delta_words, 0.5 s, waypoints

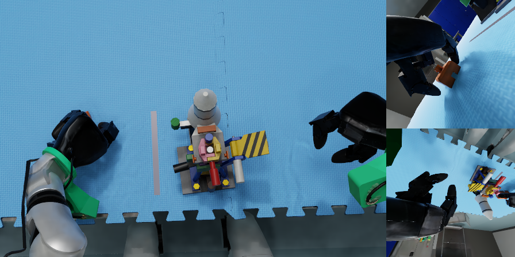R 221 852 223, -32 93 -18, -78 -15 61, 23, tips -2 68 133, -3 97 132, -43 38 56. L -217 1013 289, -35 76 55, -90 -11 -42, 75, tips 5 -42 136, 2 -126 138, -37 -38 67. Camera 1040, 0 96 29, 100 0 0

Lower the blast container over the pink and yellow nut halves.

R right 0 tipaway 0 open 7t500500500i500500500m500500500 L left 1 up 1 away 1 tipaway 0 open 6i500500500m500500500
